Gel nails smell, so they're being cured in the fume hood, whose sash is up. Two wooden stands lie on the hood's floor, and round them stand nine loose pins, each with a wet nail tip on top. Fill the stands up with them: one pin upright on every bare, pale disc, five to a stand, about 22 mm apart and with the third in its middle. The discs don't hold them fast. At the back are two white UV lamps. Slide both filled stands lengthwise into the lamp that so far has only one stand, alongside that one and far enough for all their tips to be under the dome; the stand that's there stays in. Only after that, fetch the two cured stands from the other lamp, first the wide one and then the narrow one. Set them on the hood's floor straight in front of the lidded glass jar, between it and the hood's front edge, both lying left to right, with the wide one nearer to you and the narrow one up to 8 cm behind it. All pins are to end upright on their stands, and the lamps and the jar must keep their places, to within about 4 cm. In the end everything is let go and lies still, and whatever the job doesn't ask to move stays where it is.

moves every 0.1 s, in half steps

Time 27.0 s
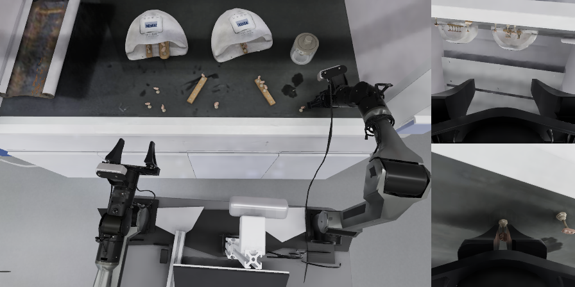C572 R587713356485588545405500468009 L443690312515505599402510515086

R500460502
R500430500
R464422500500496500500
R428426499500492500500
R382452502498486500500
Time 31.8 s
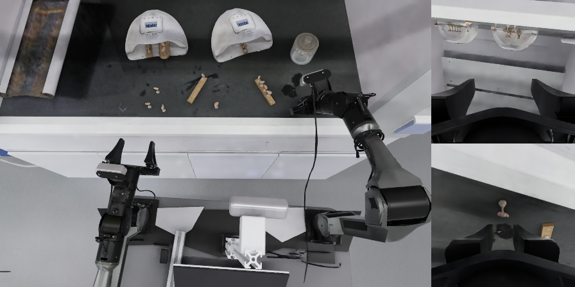C572 R571704347485588546405501469026 L443690312515505599402510515086

R500510500
R500510500
R500508500
R500504500
hold
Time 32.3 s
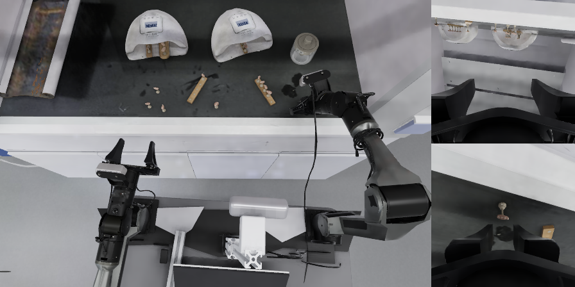C572 R571705347485588545405500469026 L443690312515505599402510515086

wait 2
R500532500
R502564502
R502558502
R500532502
R500504502
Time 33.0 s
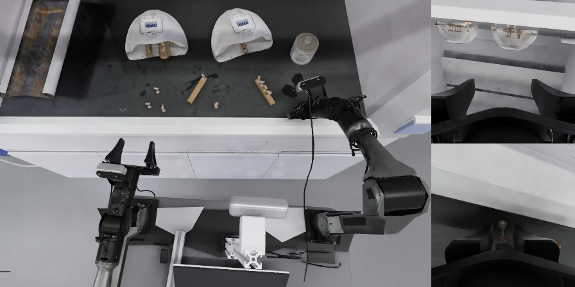C572 R571713347485588544405500469026 L443690312515505599402510515086

R500496502
R500496500
R500496500
R500496500500500500481
R500496500500500500481
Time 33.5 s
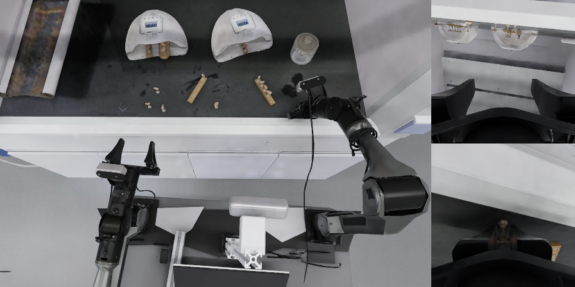C572 R571713347485588545405500469016 L443690312515505599402510515086

R500492500500500500492
R500488500
R500460498
R498432498
R472420504
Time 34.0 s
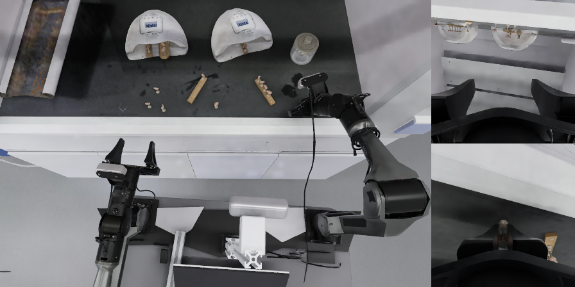C572 R570707348485588545405499469009 L443690312515505599402510515086

R449422509
R407452520498502500500
R379478526
R386514528
R401534525498504498500
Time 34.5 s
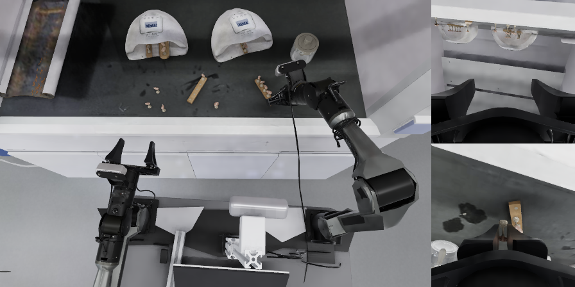C572 R551702353485589544405498470009 L443690312515505599402510515086

R443544516
R473542514
R493522511506500500500
R498508506
R498498504
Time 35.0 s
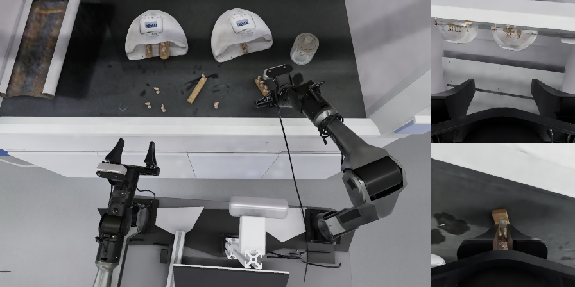C572 R546709354486589544404498472009 L443690312515505599402510515086

R500494502
R500494502
R500496502
R500496502
R500496502
R500496500
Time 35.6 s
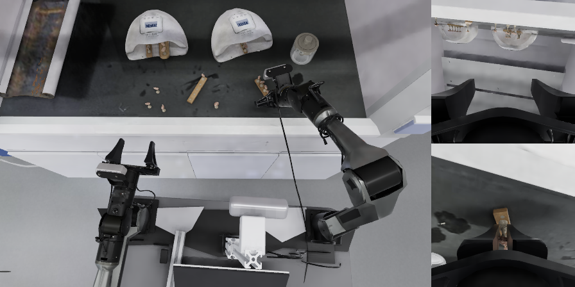C572 R546709355486588544404499472009 L443690312515505599402510515086

hold
hold
R500496500
R500496500
R498504500 L501486510486500505460
R498514498 L499474520475498512460
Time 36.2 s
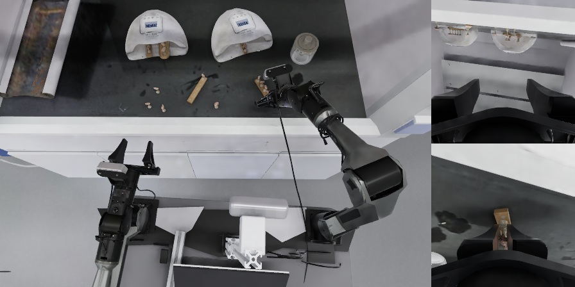C572 R546709355486588545404499471009 L444691312515507599402510514072

R498514498 L499458544455498519460
R500510498 L500432564449500523474
R500504500500500500506 L502442588444504526487
R500500500500500500506 L503460604442506526500
R500476500 L504490618437512522500
